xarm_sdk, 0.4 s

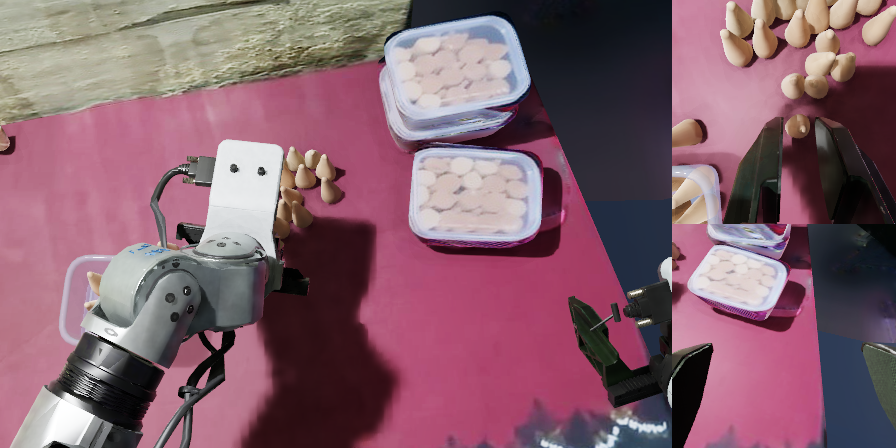R 306 -205 144, 77 23 -60, 29 -96 1, 82. L 374 75 38, 50 -5 -87, -10 -99 0, 18. Camera 115 3 746, 37 1 -93, 2 -100 0
right.set_servo_cartesian([305.7, -205.2, 143.6, 179.5, -53.2, 17.5])
right.set_gripper_position(850)
left.set_servo_cartesian([374.2, 75.3, 38.1, -179.8, -29.8, -5.9])
left.set_gripper_position(183)

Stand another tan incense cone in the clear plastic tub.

right.set_servo_cartesian([305.7, -205.3, 143.6, 179.4, -53.2, 17.5])
left.set_servo_cartesian([374.2, 75.2, 37.5, -179.8, -29.9, -5.9])
left.set_gripper_position(2)
